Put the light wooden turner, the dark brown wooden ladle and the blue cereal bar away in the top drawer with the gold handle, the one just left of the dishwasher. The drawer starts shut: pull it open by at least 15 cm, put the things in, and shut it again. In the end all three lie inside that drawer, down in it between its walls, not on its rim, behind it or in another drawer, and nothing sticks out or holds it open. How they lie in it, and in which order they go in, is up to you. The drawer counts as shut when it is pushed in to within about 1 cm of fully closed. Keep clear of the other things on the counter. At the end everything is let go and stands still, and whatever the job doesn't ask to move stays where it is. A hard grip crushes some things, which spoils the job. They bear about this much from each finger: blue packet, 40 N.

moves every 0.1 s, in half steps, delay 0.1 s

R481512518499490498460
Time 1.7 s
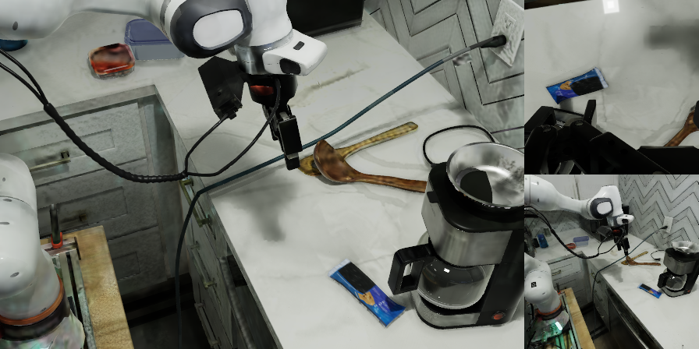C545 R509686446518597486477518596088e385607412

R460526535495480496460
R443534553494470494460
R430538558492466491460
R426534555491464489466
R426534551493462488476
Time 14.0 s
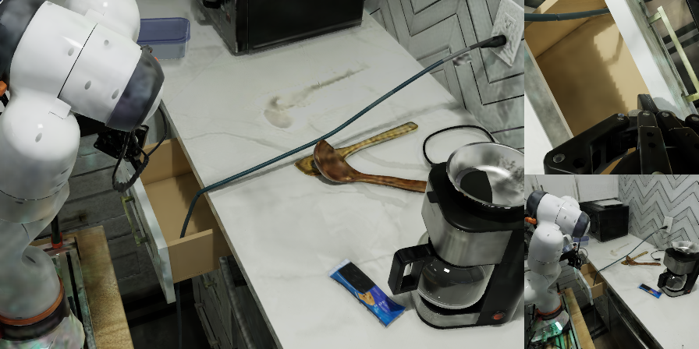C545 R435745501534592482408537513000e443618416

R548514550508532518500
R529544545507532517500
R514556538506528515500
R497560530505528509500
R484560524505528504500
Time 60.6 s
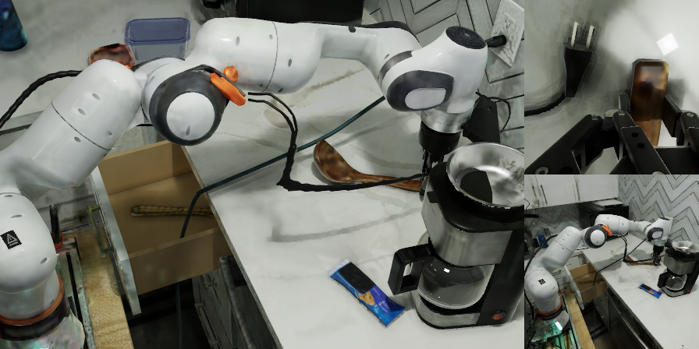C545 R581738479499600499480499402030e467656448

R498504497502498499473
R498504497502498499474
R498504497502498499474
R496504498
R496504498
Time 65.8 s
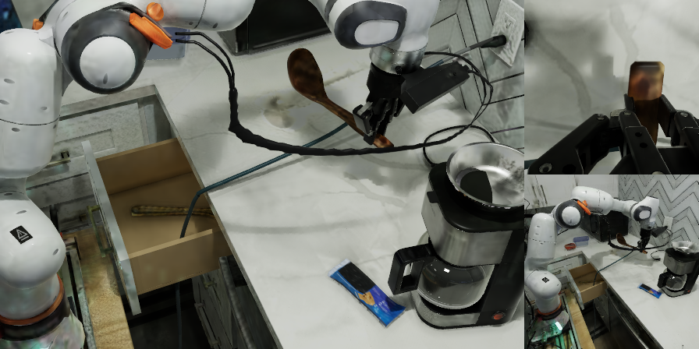C545 R550706481492600502422495437026e442624441

R388502522505556504490
R388504520503556505490
R390504519503556505490
R392504518500556504490
R392504518500556504490
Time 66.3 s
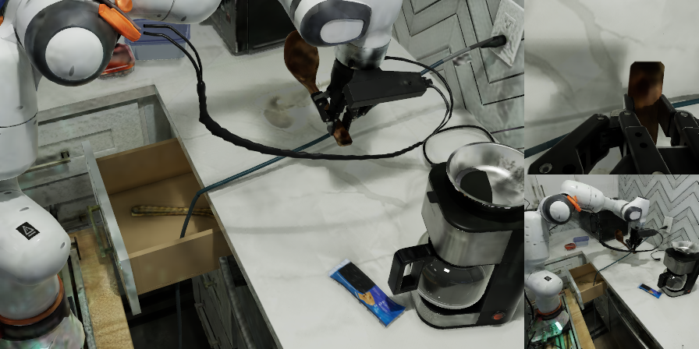C545 R533706486488599506405490469026e432617437

R390502519500556504490
R390502519500554504490
R390502519500554504490
R391504520500554504490
R391504520499554505490
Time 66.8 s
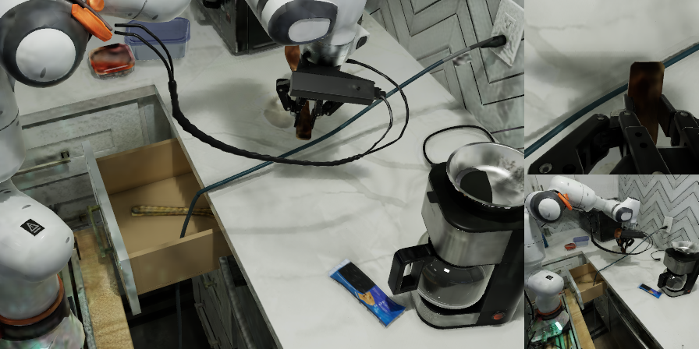C545 R517706491485598508401484504026e424612430

R392504522499554505490
R392504522499554505490
R392504522499554505490
R393504519497554506490
R393504519497554506490
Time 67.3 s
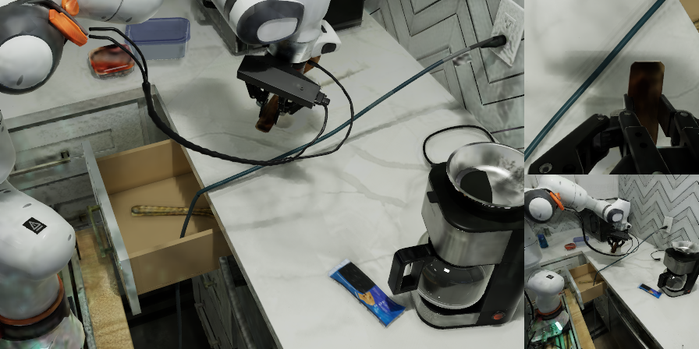C545 R500706496481598511410478538026e417609423

R393504519496554505490
R394504521496554505490
R394504521497554506490
R394504521495554508490
R394506521496554509490
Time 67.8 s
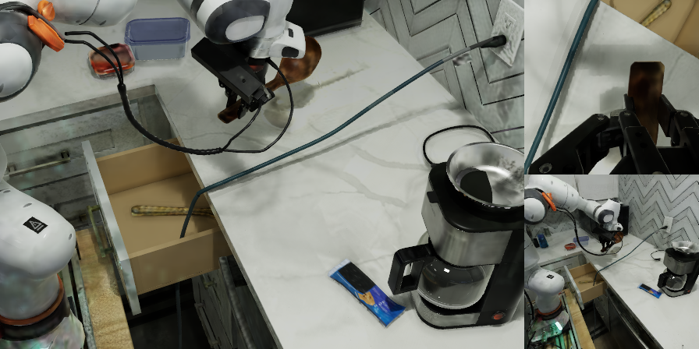C545 R484706501478597512430476567026e411607417

R392506522496554509490
R393506524496554509490
R395506523496554509490
R395506523496554509490
R396506520496556509490
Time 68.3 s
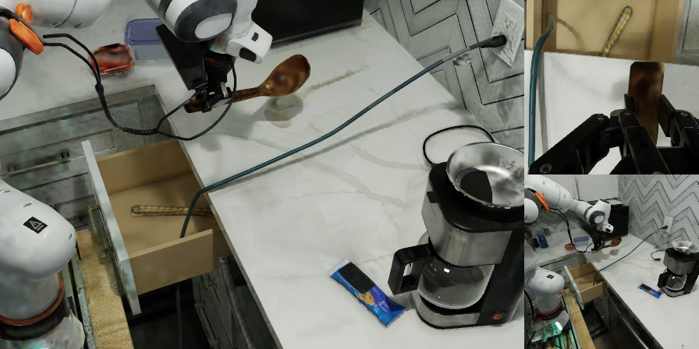C545 R468706506475596514458476588026e406606412

R396506520494556510490
R396506517494556510490
R396508517493554511490
R398508516493554511490
R400508515493554511490
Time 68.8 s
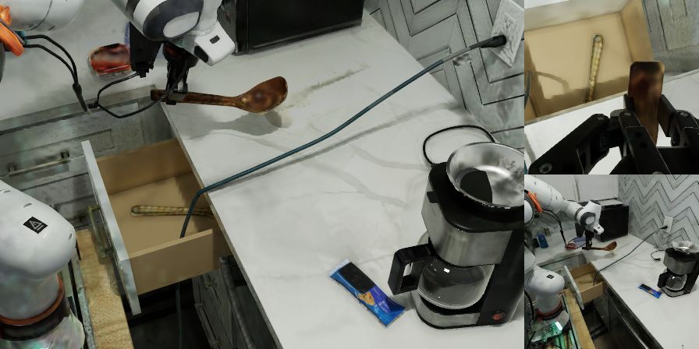C545 R451705512472594517492480598026e401606408

R401510514493556511490
R401510514491556512490
R403510513491556512490
R403510513489554513490
R405510512489554513490
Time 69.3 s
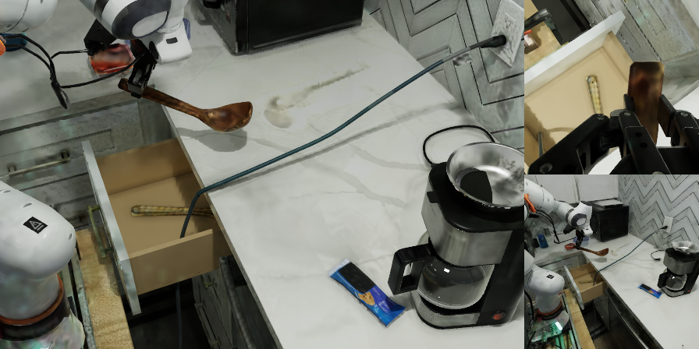C545 R435705517468593520526488596026e396606406

R407512511489554513490
R407512511489556513490
R408514510487556513490
R408514510487556513490
R430544504489542513490e496502489
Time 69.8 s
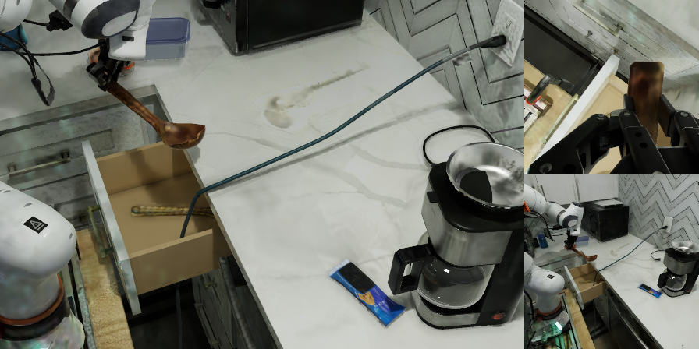C545 R418705522465591522556501583026e393607405

R451574499493530516490e513498506
R470588492496520514490
R493604488498508513490
R509610488502498511490
R518614487505490509490
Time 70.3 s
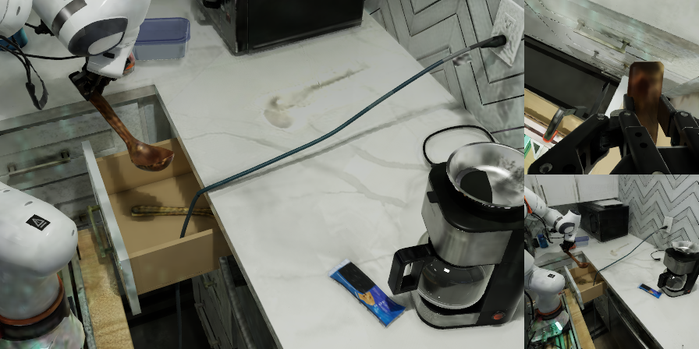C545 R410715523459588524567511574026e394606407

R516594488506492506490
R515596486505488504490
R514596485505486501490
R518604483504484500490
R516588484503486498490
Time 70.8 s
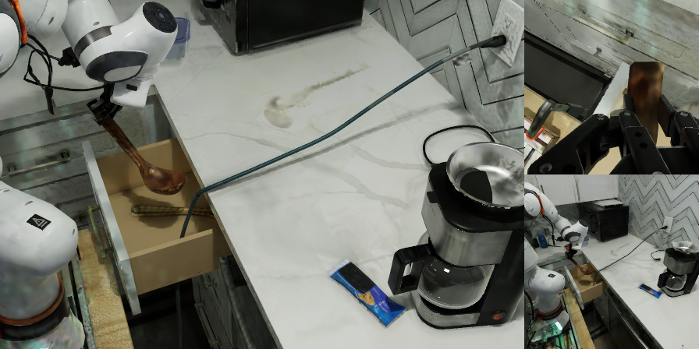C545 R414730522452585524561512578026e402606419

R519590477500484493490
R522592475497482488490
R526596473497480483490
R523582477495482484490
R528584472493480481490
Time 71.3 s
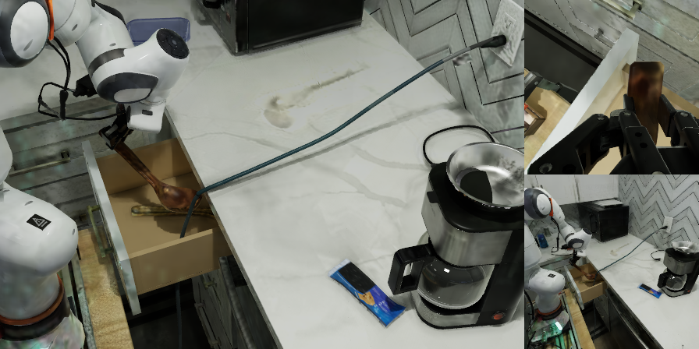C545 R418745519453586519554511584026e407608429

R530588468492476479490
R534594463491474477490
R527580468493478481490
R531580466492476479490
R533582462492474475490
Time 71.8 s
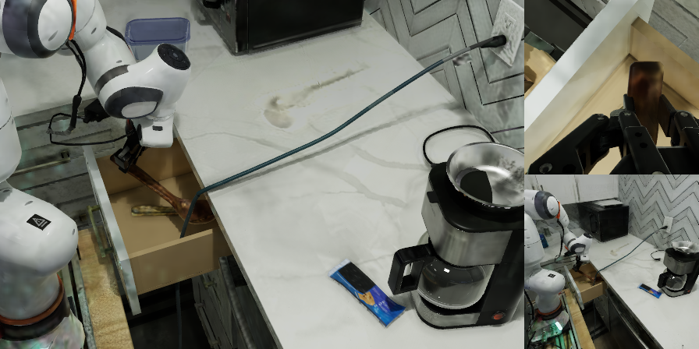C545 R423759515460591510545510589026e412611439

R538584459493472472490
R540586453493470469490
R539584449492468467490
R534574447493472469490
R528562449495476473490
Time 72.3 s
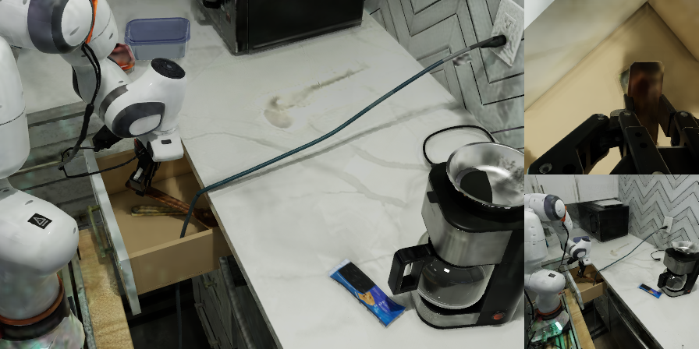C545 R432772509475597500531508595026e416615447

R520550456496480477490
R516540460495482480490
R510532466496486481490
R506526471498488485490
R499518475500492488490
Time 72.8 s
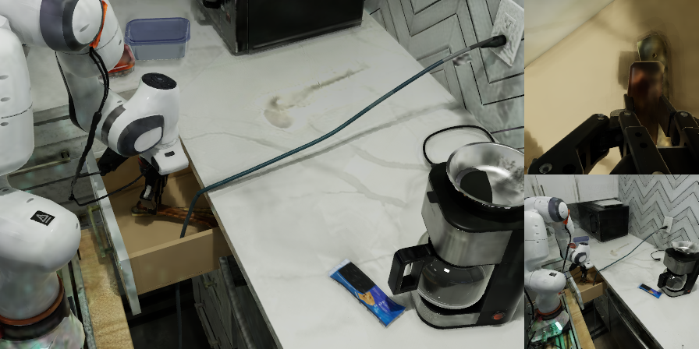C545 R437781504487599494521509597026e417619454

R497514476498492489490
R499514475498492489490
R499514475498492489490
R499516475500492488490
R497514476499494491490
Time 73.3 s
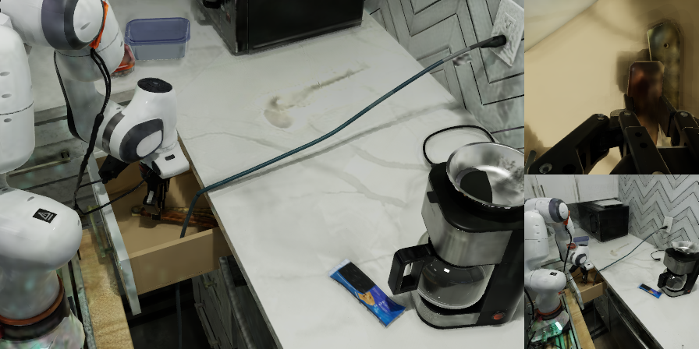C545 R439784502492599492517509598026e417620456

R492510479500496493490
R490506483501496495490
R489502486501496495516
R488500484502498496516
R488500484502498496516
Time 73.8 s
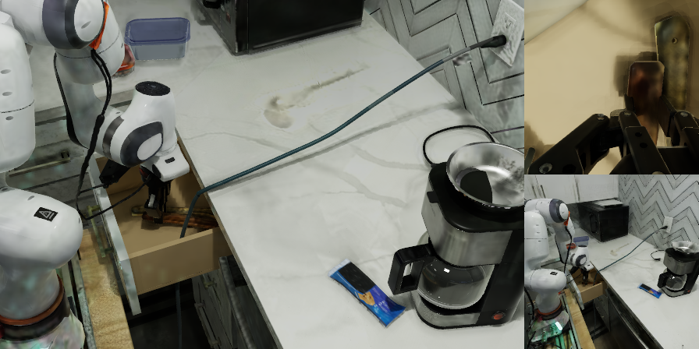C545 R440785501494599492516509598029e417621458

R488500484501498497509
R489498490
R494494494
R497492499
R500492500
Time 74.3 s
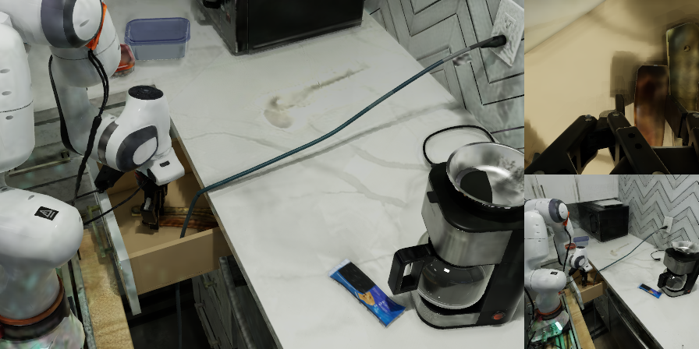C545 R438786499496600492515509598042e416621458

R503492501
R500494500
hold
hold
hold
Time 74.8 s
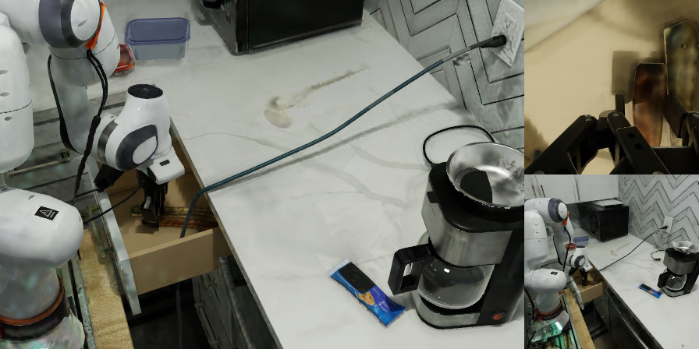C545 R439785499496600492515508599042e415620456

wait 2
R497454499502500499500
R495406496504500495500
R492360495506500494500
R486330492509502495500
R482318490511502498500
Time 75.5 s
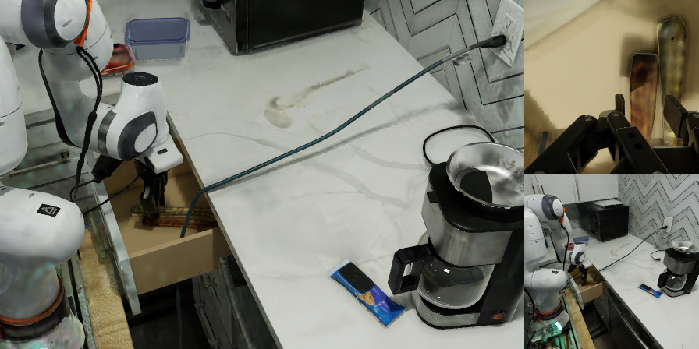C545 R440775500499600493514507599042e413615447

R482316485509502499500
R484320484507502500500
R487322487507502500500
R504330479507504500500
R519336473507506500500
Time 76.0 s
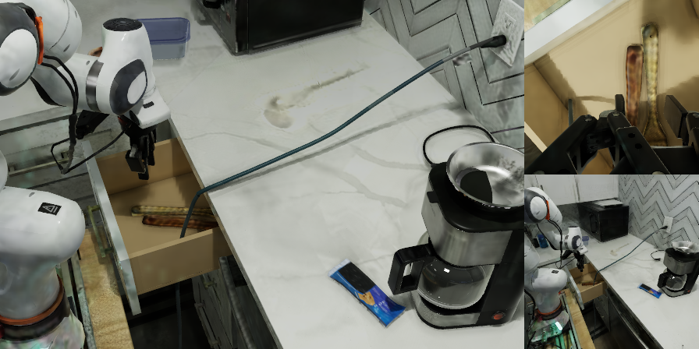C545 R437743499500600497515503599042e407607412

R544374460506510499540
R563408453503514498540
R575440446501514497540
R562466459499510498533
R564482460500510500524
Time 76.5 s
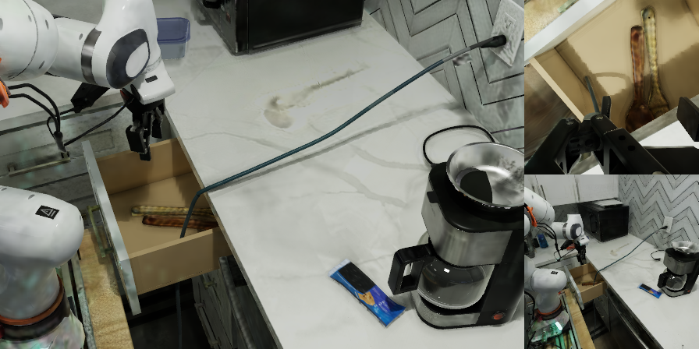C545 R445723491500600500523500597069e401609390

R570492456500510500514
R579496449498510501505
R567498456498508501500
R569498455498508501500
R572496453500508500500
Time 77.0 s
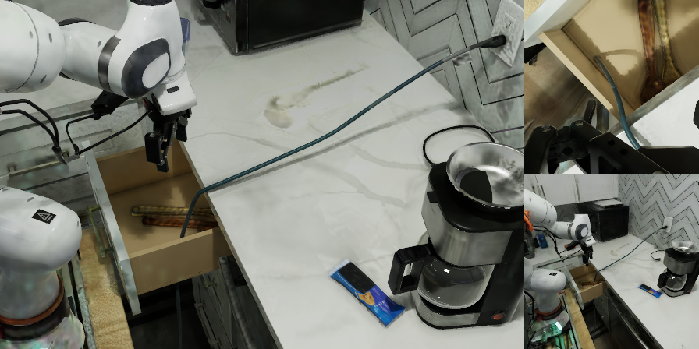C545 R457722482500600500532500595088e399610387

R582496447500510500500
R572494457500508500500
R575492458500508500500
R579492458500510500500
R589494450499510498500
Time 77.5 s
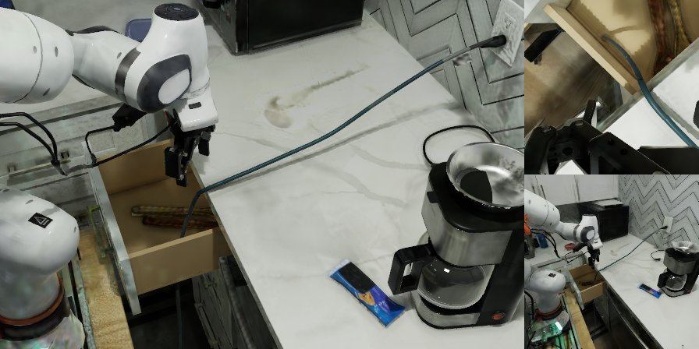C545 R467722473500600501540499592088e398611386

R578496459497508499500
R582498458497508499500
R588500457497510499500
R598502449496510500500
R587502458496508500500
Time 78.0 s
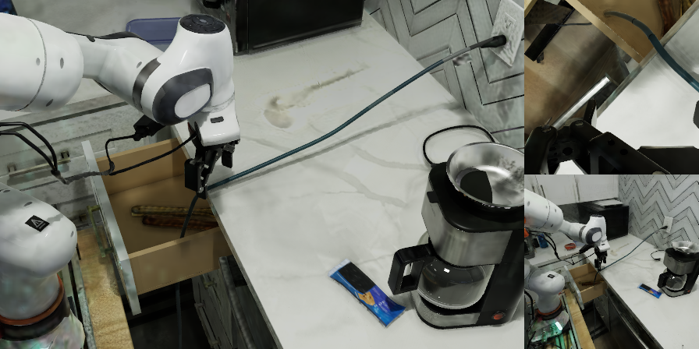C545 R478722464500600502548499588088e398610387

R590504456496508498500
R595504456496510498500
R602504449496512498500
R591504458496508498500
R594504458496508498500
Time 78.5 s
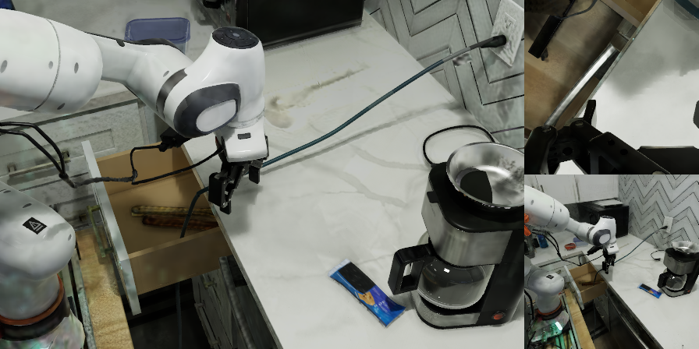C545 R490722454499600501556500583088e400609390

R597504456496510498500
R604504452499512498500
R590504460499508498500
R592506459499508498500
R597506459499510498500
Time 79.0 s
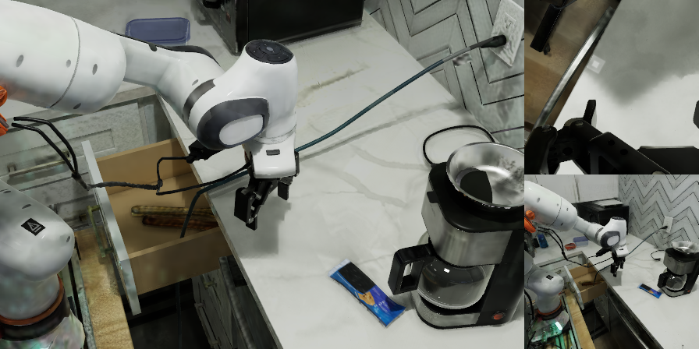C545 R502722445499600500563500578088e405608395

R604506452499512498500
R595504460499510498500
R597506456497510499500
R601506454496510498500
R605506449496512498500
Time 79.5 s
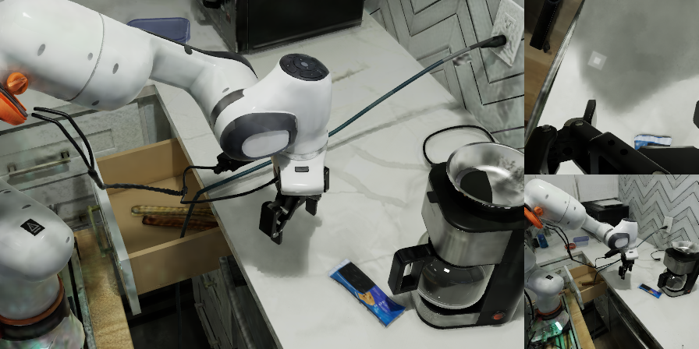C545 R514722437499600501569500572088e411608402

R596506457496508498500
R590506460496508498500
R582506465496506498500
R575506470496504498500
R568504474496502498500
